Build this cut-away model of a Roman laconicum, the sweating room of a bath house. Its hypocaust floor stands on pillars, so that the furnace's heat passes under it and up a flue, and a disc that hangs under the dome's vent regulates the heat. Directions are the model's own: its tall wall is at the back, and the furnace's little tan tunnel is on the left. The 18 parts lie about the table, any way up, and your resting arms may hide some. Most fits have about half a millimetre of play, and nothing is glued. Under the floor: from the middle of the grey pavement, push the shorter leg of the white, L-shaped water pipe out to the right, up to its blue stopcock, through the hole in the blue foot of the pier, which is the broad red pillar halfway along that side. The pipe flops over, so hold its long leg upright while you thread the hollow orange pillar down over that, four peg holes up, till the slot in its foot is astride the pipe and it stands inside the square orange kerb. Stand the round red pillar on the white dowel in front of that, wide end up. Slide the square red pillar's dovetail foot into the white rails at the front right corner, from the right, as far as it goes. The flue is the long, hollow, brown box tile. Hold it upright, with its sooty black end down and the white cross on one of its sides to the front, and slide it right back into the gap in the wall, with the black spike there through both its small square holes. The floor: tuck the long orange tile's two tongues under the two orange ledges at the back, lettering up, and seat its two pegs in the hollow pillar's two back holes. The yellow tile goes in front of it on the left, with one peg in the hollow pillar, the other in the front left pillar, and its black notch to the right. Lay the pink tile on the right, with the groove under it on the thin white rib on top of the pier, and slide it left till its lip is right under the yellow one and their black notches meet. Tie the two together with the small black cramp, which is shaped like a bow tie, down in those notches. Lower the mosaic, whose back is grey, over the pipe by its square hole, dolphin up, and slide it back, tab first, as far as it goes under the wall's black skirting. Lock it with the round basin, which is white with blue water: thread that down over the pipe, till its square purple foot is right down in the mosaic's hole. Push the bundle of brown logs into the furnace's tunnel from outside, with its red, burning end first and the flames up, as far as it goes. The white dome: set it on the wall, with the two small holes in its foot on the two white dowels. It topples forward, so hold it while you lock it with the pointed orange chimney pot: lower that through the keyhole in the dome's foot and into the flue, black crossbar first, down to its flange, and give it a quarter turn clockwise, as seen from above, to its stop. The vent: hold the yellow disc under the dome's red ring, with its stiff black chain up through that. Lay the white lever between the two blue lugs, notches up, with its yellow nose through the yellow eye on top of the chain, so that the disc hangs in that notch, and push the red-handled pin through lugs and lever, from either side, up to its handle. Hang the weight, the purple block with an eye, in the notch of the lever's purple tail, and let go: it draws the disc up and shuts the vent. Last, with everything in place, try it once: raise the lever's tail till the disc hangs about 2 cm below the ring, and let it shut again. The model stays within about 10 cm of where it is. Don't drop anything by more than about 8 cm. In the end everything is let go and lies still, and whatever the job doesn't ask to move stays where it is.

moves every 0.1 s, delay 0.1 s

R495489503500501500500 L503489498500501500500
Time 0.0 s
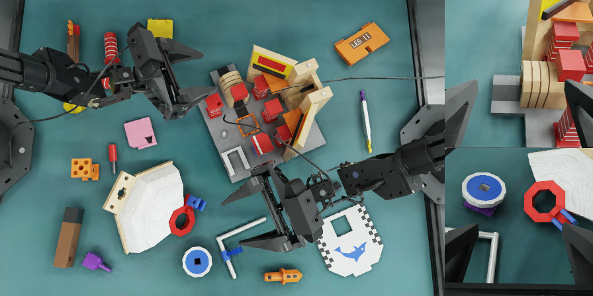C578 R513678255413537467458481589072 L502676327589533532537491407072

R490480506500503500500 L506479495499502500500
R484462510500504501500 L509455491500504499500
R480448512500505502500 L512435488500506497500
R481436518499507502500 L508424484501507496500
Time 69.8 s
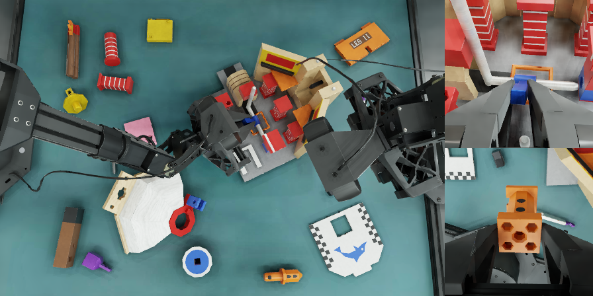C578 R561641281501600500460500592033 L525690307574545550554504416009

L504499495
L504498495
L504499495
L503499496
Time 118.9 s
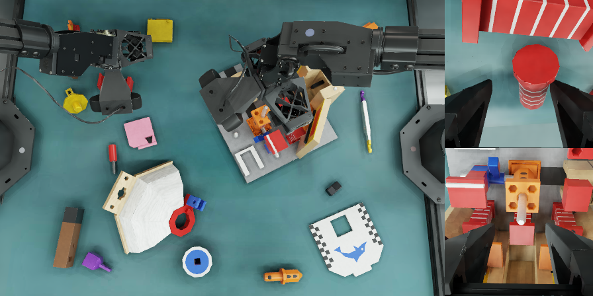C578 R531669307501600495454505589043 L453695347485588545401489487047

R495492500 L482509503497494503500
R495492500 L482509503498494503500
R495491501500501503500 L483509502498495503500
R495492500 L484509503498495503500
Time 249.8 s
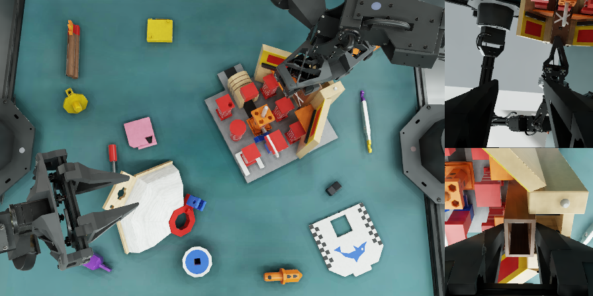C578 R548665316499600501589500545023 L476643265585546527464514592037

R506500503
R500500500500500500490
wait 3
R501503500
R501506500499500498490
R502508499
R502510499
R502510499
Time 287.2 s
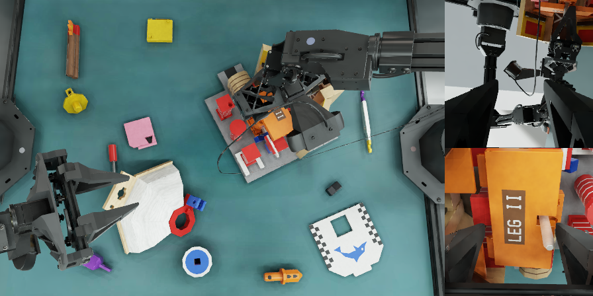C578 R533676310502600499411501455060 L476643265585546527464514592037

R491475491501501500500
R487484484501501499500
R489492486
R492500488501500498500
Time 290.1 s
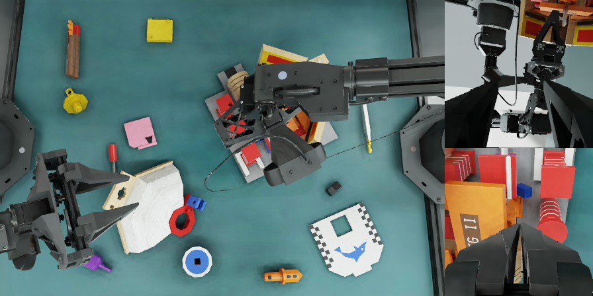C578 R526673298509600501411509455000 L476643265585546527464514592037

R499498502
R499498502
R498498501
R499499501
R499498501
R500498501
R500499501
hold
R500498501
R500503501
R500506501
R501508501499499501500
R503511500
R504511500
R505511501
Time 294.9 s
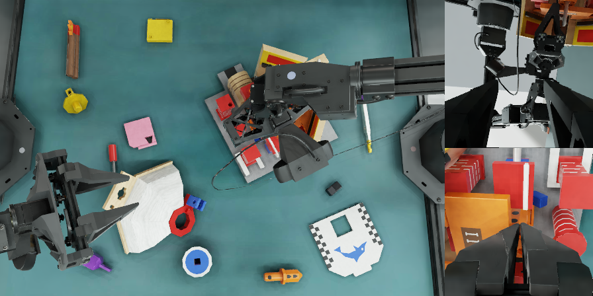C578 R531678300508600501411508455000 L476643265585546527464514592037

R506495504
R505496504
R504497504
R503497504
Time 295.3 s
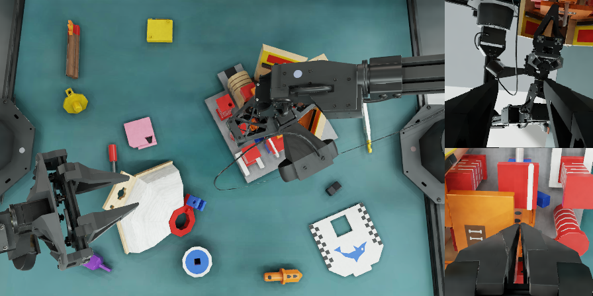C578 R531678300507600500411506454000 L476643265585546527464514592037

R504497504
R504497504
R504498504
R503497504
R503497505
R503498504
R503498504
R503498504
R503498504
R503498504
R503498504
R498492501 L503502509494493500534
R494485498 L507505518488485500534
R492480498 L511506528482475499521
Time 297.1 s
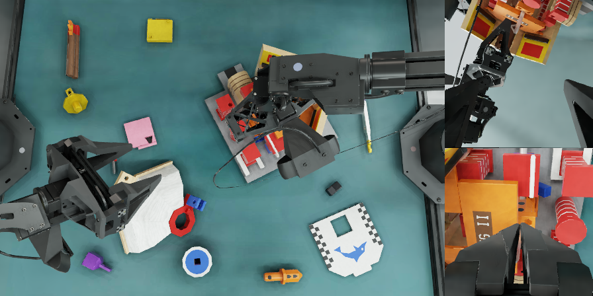C578 R531672301509600501411509455000 L480645279570556545430541558071

R493493496 L506498537479465494500
R492493496 L504496536479465492500
R492493496 L503495535480465491500
R492493495500499503500 L501495534481465491500
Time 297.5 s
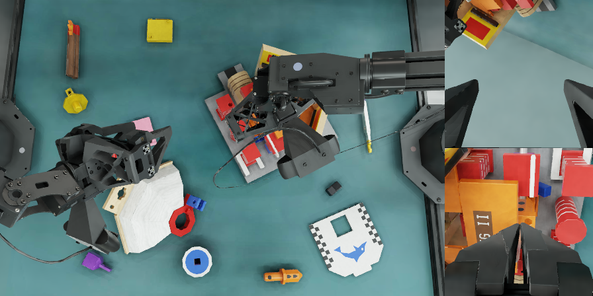C578 R531672301509600501411509455000 L482645292553563557419557512071

R493493495 L500494533481465490500
R493493496 L499495532481465490500
R493493496 L498494532482464489500
R493493496 L497494531483464489500
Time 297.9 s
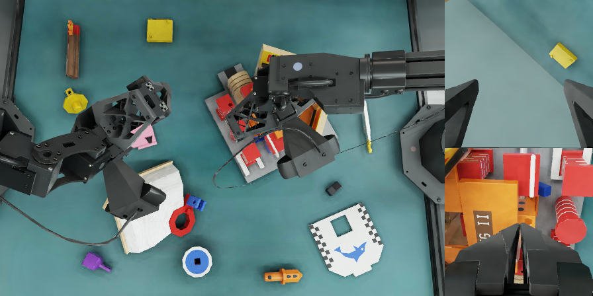C578 R531672301510600501411509455000 L481643303535571561431563465071

R492493496500499503500 L497495530483464489500
R492493496500499503500 L496495529483464489500
R493494496 L496495528484464488500
R493494496 L496497527485463488500
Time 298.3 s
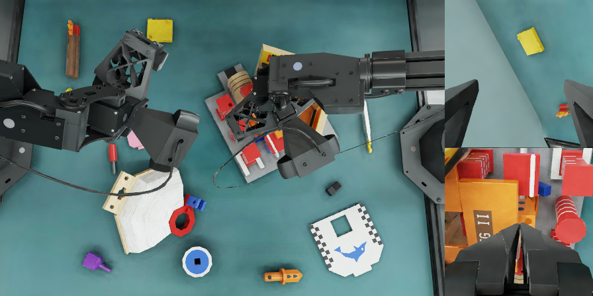C578 R531672301510600501411509455000 L479642314518580558464560429071

R493494496 L497498527485463488500
R493494496 L498501526485464489500
R492494496500499503500 L498502527486464489500
R492494496500499503500 L498504526486464489500
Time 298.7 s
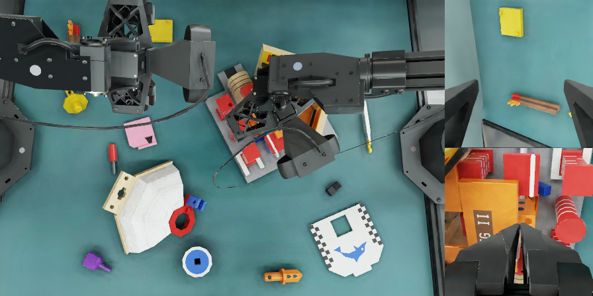C578 R531672301510600501411509455000 L478643323504588548508548413071

R493494496500499503500 L499505525487465489500
R493494496 L501509526487464489500
R493494496 L501513528487463489500
R492494496500499503500 L502519530487463489500
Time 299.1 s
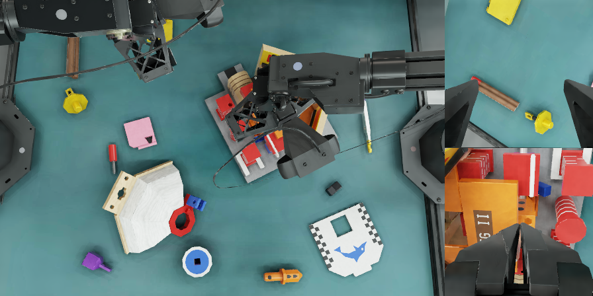C578 R531672301510600501411509455000 L477648331496594534551531420071

R492494496500499503500 L502522532488463490500
R493494496 L503528532488463490500
R493494496 L503532533488463490500
R492494496500499503500 L502538534489463491500
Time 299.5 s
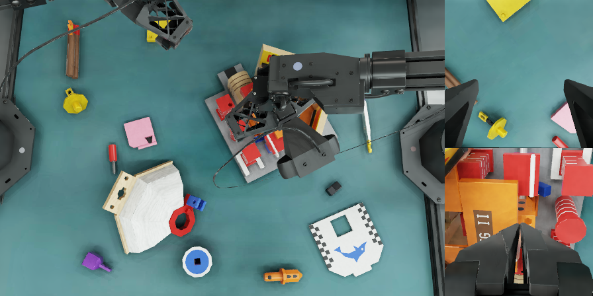C578 R531672301510600501411509455000 L477659342493598517585515449071

R493494496 L500541534489462491500
R493494496 L499541530491467492500
R492494496500499503500 L497540526492472494500
R492494496500499503500 L496533518494480496500
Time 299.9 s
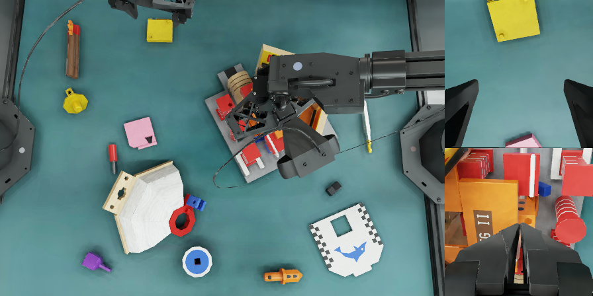C578 R531672301510600501411509455000 L477675353497600504599504487071

R493494496 L497528510496487497500
R493494496 L498522505498492497500
R492494496500499503500 L499520502499496498500
R493494496 L499511502500497498500
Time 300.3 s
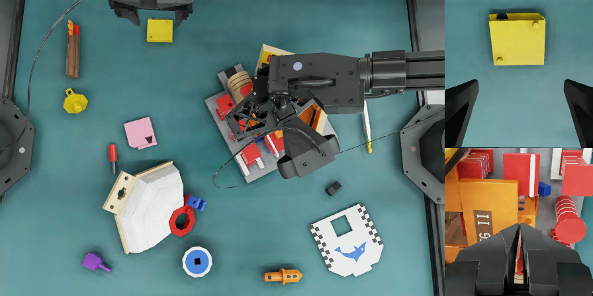C578 R531672301510600501411509455000 L476684355499600500600501498071

R493494496 L498504500
R493494496 L498499500
R493494496 L498498501
R493494496 L498498501
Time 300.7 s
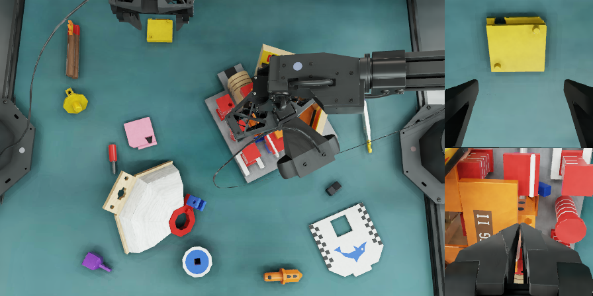C578 R531672301510600501411509455000 L476686355499600500600501498071

R492494496500499503500 L499497501
R493494496 L498497501
R493494496 L498498500
R492494496500499503500 L498498501
R492494496500499503500 L498497501
R493494496 L498498500
R493494496500499503500 L498497501
R493494496 L498497501
R494495496 L498497501
R495496496 L498497501
R494495496 L498497501
R494496496 L498497501
R495496496 L498497501
R495496496 L498497500
R495496497 L499497501
R495496496 L499497501
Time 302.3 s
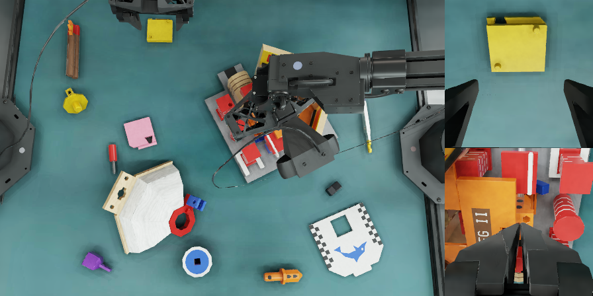C578 R530671301509600501411508455000 L476686355499600500600501498071

R496497496 L499497501
R498498497 L498497501
R499498499 L498497501
R499499499 L499496501
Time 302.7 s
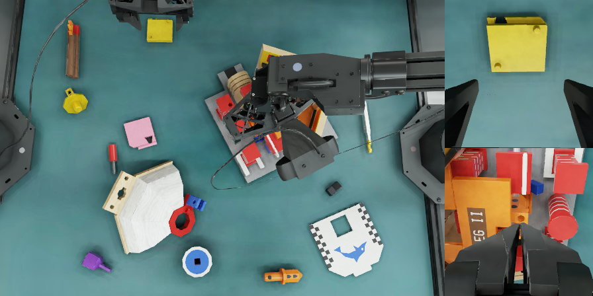C578 R529671300508600501412507454000 L476686355499600500600501499071

L498497501
L499497501
L498506502
L498513503
L496517504
L497513503500498499500
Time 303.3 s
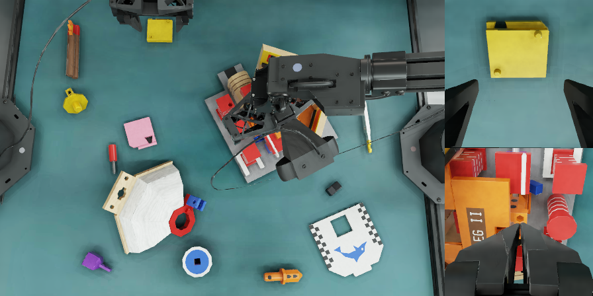C578 R529671300508600501412507454000 L476690356499600500600501499071

L498510502
L498509501
L498509500
L499508501
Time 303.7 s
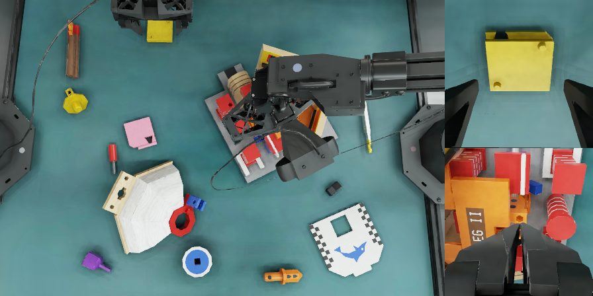C578 R529671300507600501412507454000 L476694356500600500600500500071

L499506501
L499506501
L498506500
L499504500
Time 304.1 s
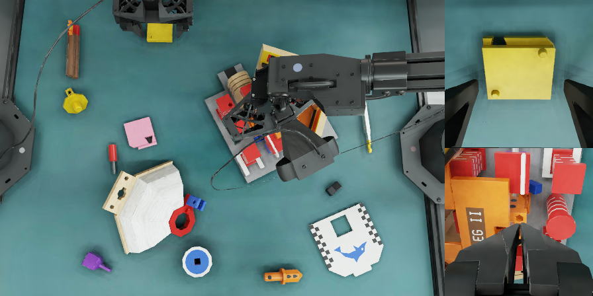C578 R529671300507600501412507454000 L476696356500600500600500500071

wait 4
L499499501
L499498501
hold
L499498500
L500498500
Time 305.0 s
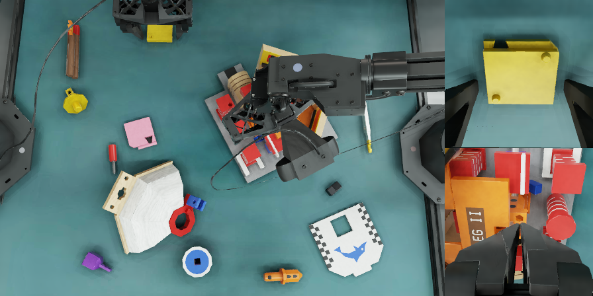C578 R529670300507600501412507454000 L475697356500600500600500501071

L500498501
L500497501
L500497501
L501498501
L501498501
hold
L500498501
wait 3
L501498500
L500498500
L501498500
hold
L501498500
L501498500
L500498501500500500460
L501498500500500500460
L500498501500500500460
L500498500500500500460
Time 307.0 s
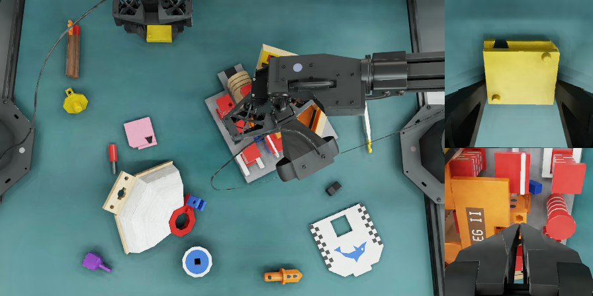C578 R529670300507600501412507454000 L475697356500600500600500501053

L501498501500500500460
L501498501500500500460
L501488501
L501477501
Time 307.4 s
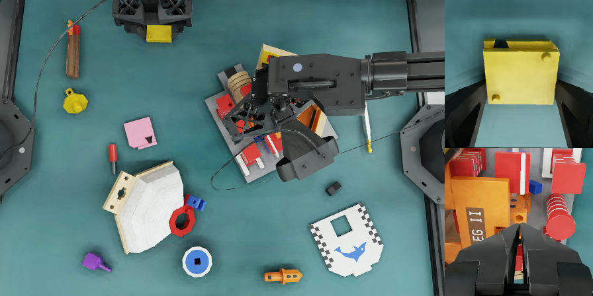C578 R529670300507600501412507454000 L475697356499600499600501501053

L501471494496500498490
L502467487492500497490
L502473471482500494490
L503478458473501492490
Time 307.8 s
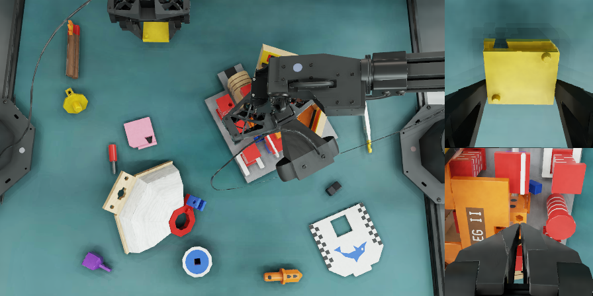C578 R529670300507600501412507454000 L475689350501599488600500501053

R496491509506503503540 L506477450468502488490
R491483518513505505540 L508474447465502485490
R485474525520507510540 L512465449465501481490
R481468528524507513540 L515459453466501478490
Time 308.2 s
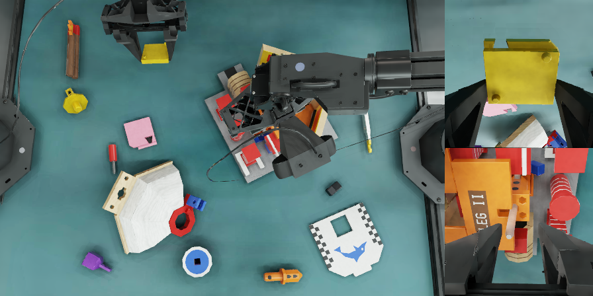C578 R527666305502599514409508460044 L477682333515585449599484502053

R476461530526507518527 L516451461468500475490
R472456532528507521512 L517446467469500472490
R467450529529506525500 L516440476472499469490
R465446524529504528500 L515438483474497467490
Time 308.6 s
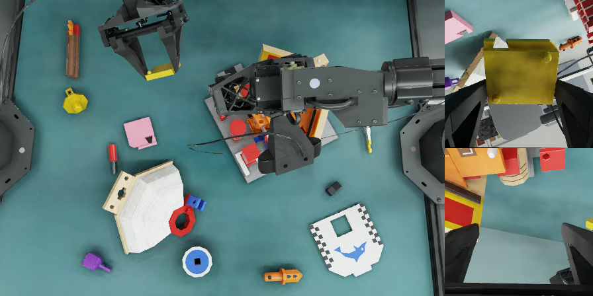C578 R517652316483587546404496471071 L483665321537552423589457513053

R462441515527500531500 L513435492476496465490
R460437507526497533500 L510434498478495464490
R465439498522494530500 L505434506480493463490
R470442493518492527500 L502433510482491462490
